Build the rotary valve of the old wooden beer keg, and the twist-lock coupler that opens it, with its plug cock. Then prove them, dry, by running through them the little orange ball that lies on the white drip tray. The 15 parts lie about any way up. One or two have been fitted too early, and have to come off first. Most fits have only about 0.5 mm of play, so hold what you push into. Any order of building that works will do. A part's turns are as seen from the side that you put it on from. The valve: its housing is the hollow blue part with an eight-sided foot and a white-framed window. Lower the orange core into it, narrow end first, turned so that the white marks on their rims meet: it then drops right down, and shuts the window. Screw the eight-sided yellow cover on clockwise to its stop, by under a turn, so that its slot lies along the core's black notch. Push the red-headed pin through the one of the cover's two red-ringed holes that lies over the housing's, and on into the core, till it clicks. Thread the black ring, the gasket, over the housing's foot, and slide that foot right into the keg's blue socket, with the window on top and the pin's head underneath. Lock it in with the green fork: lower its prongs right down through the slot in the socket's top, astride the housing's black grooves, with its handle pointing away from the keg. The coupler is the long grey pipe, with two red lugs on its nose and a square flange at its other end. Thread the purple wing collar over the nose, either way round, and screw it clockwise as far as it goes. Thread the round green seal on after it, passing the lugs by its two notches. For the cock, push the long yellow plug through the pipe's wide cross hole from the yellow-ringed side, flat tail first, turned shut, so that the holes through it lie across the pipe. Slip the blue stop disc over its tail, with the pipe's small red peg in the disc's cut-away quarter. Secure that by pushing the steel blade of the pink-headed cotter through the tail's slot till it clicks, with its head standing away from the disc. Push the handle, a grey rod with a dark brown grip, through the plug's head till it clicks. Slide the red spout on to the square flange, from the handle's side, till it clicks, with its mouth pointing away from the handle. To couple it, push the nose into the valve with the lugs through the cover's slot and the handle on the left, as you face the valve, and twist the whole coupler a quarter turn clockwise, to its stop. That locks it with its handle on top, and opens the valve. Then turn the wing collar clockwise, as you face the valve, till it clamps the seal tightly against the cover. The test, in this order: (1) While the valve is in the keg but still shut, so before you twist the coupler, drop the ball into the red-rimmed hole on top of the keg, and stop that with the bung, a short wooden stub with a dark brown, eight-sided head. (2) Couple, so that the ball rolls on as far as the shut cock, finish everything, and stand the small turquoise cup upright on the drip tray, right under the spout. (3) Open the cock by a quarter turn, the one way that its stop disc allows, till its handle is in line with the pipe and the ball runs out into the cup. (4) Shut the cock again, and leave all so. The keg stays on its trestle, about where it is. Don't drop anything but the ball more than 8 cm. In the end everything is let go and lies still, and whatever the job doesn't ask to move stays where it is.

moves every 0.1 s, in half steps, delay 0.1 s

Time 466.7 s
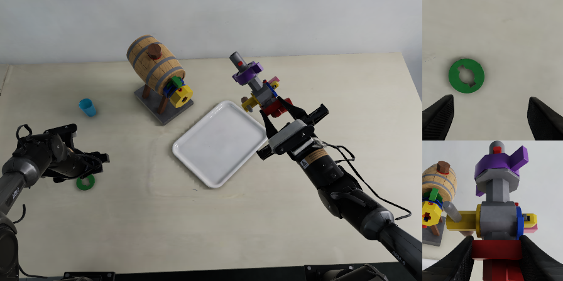C564 R534642341452505588578456545042 L418693325499599516597498523071

R490478448530480485490 L458542490471492497500
R486480436534476483490 L482530477478498499500
R478486424533470481490 L496520471482502499500
R473490418533466479490 L501518471484502498500
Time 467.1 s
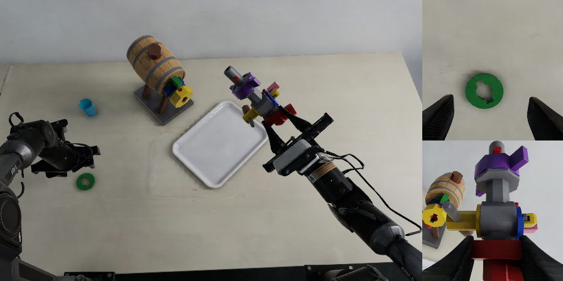C564 R534639333443497582568442545042 L411697328499600508596498530071

R467500414528466479490 L502516473486502497500
R466508410524464481490 L502518473487502499500
R475508437517474488490 L501514478488502498500
R476512440513474490490 L501510482491502499500
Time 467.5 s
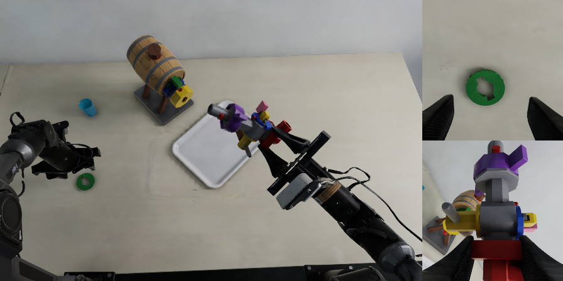C564 R530640320429493570551427545042 L411698327500600505596499529071

R478514440511476491490 L501508487494502501500
R478516438509476492490 L501504491
R480516443508478492490 L500502496
R485516454504482494490
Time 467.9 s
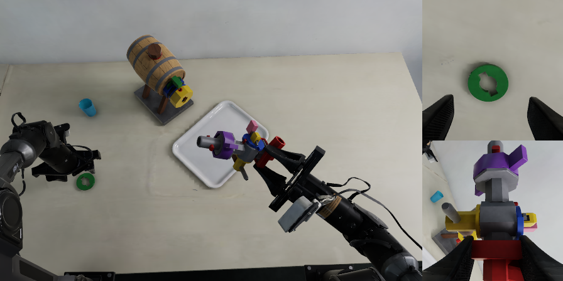C564 R527642311420494560540420545042 L411699325499600502596500528071

R489514464503484497490
R489512470499488498490
R492508475497490499490
R493508479498490501490
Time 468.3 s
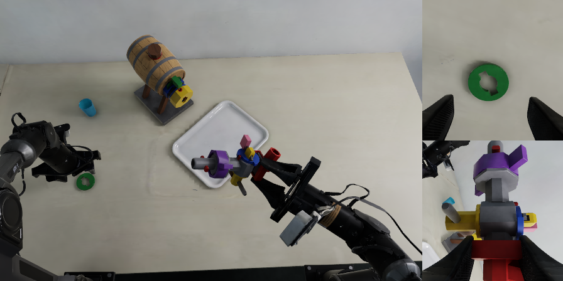C564 R525644305416495553533416544042 L411699325499600502596500528071

R493510479498492501490
R494510481498492501490
R494510481497492499490
R494506485498494501490
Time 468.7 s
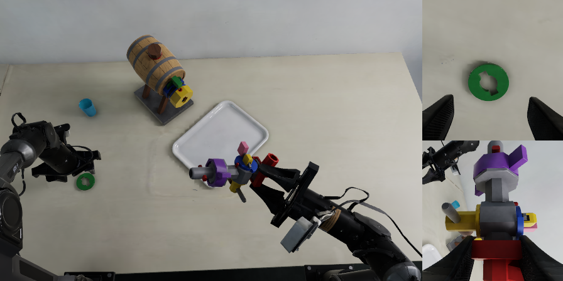C564 R524645302414496551530416545042 L411699325499600502596500528071

R496504491
R498504494
R498502496
hold
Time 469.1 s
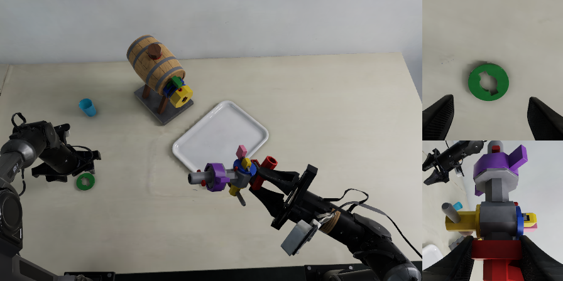C564 R524645301413497549528415545042 L411699325499600502596500528071

hold
hold
hold
hold
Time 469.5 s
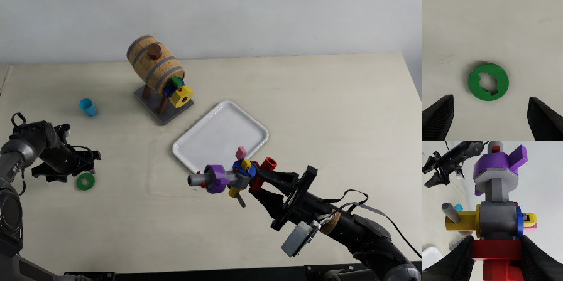C564 R524645300412496548528415545042 L411699325499600502596500528071

hold
hold
hold
hold
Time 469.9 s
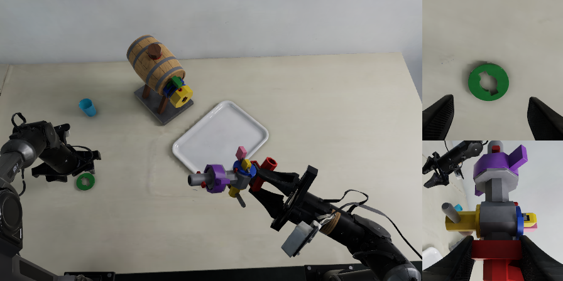C564 R524645300412496548529416545042 L411699325499600502596500528071

hold
L499518498
L499538498
L498532501
L498532505
L497530508
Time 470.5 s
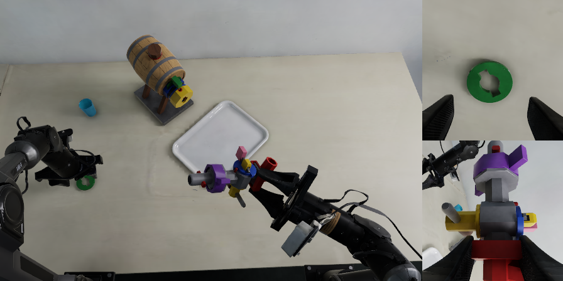C564 R524645300412496548529416546042 L411703323500600499596500528071

L499532507
L499528507
L499524507
L499520507
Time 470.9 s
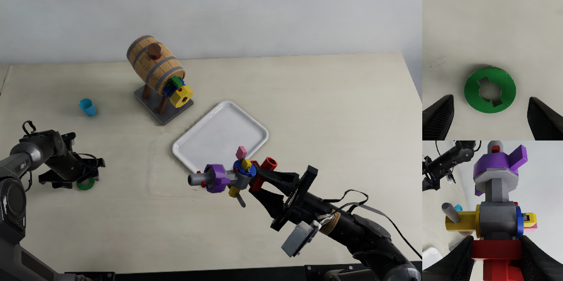C564 R524645300412496548529416546042 L411708323500600499596501528071

L499518507
L499518507
L499518507
L499512507
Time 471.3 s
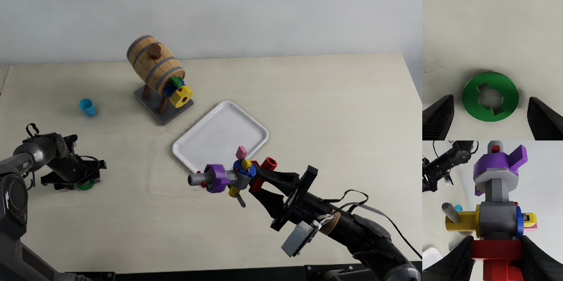C564 R524645300412496548529416546042 L411712323500600499596501528071

L499506507
L499504507
L499502507
L498502505
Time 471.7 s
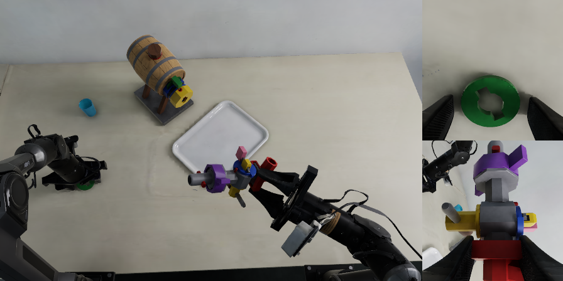C564 R524645300412496548529416546042 L411713323499600500596501528071

hold
hold
hold
L501500502500500500468
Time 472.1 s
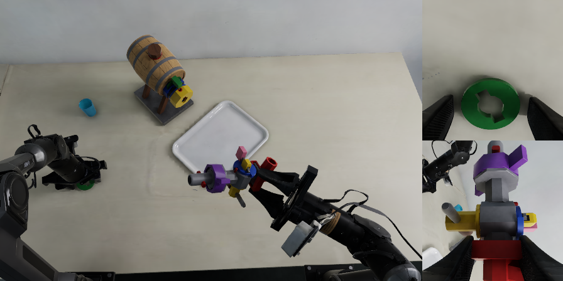C564 R524645300412496548529416546042 L411713324499600501596501527071

L500500500500500500468
L500500500499500498482
L502500499499500498488
L503500501500500500488
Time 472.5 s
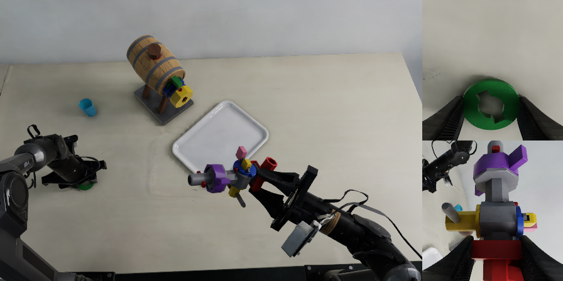C564 R524645300412496548529416546042 L411713324499600501596501527051

L503500501500500500488
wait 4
R500496504503502497490 L500480500
R499490509508504494490 L500462500
R500492511507504495490 L523444497503500492490
R503494512505504496490 L543428499510500487490
